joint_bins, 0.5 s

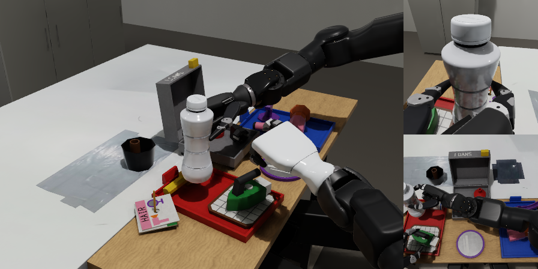R joints -74 -5 81 28 56 5 -12, 458 243 156, -16 94 -29, 99 17 1, 50, tips 22 58 204, 18 129 203, 3 68 134, -20 76 137, -43 84 138. L joints 8 49 -26 -43 41 19 18, 311 189 154, 55 -71 -43, 65 5 76, 57, tips 5 77 186, 9 154 181, 20 97 133, 42 104 129, 65 111 125. Camera 57 906 578, 45 -76 -48, -86 -51 1

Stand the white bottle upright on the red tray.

135 135 133 145 122 116 133 109 128 128 128 128 128 128 128 128 128 128 128 128 128 128 128 172 119 185 132 78 99 124 179 128 128 128 128 128 128 128 128 128 128 128 128 128 128 128
